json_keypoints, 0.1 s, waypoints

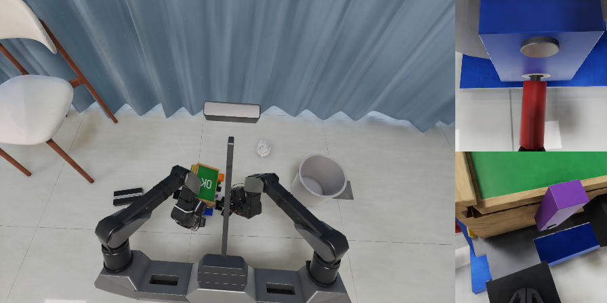R 238 22 67, 26 62 -74, 92 -38 0, 0. L 148 147 46, 19 -1 -98, -6 -100 0, 0. Camera -122 -13 1284, 49 1 -87, 6 -100 2
{"right": {"points": [206.4, -52.2, 155.9, 228.5, 26.1, 67.1, 246.9, 18.4, 67.2]}, "left": {"points": [125.5, 148.3, 164.3, 147.3, 136.7, 46.4, 148.6, 156.6, 46.4]}}

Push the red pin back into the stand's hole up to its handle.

{"right": {"points": [207.2, -51.7, 150.2, 228.3, 26.5, 61.1, 246.7, 18.7, 60.9]}, "left": {"points": [128.2, 146.7, 163.6, 153.6, 135.0, 46.5, 154.5, 155.0, 46.4]}}
